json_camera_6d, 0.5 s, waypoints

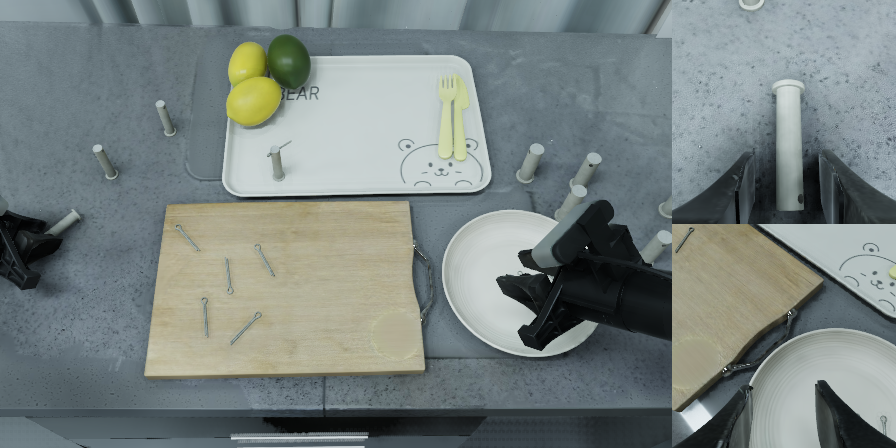R 190 51 631, -53 -10 84, 68 -63 36, 31. L -381 16 798, 46 -6 89, 73 59 -34, 29. Camera 705, -1 -51 -86
{"right": {"position": [0.190, 0.051, 0.631], "rotation": [-0.500, -0.767, -0.403, 0.684, -0.635, 0.360], "gripper": 0.031}, "left": {"position": [-0.381, 0.016, 0.798], "rotation": [0.504, -0.804, -0.315, 0.732, 0.592, -0.337], "gripper": 0.029}}

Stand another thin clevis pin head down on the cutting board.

{"right": {"position": [0.190, 0.051, 0.631], "rotation": [-0.500, -0.767, -0.403, 0.684, -0.635, 0.360], "gripper": 0.032}, "left": {"position": [-0.381, 0.013, 0.795], "rotation": [0.511, -0.800, -0.315, 0.729, 0.598, -0.333], "gripper": 0.000}}
